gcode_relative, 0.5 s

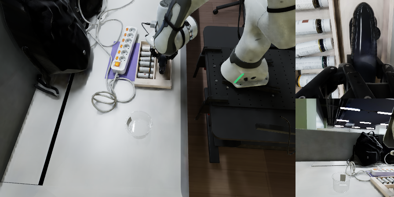R 357 -62 46, 1 1 -100, -100 9 0, 37. Camera 383 585 875, 4 -45 -89, -100 -7 -1

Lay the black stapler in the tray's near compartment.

G91 G1 X-0.3 Y-0.1 Z-0.1 A0.0 B0.0 C0.0 S0.4
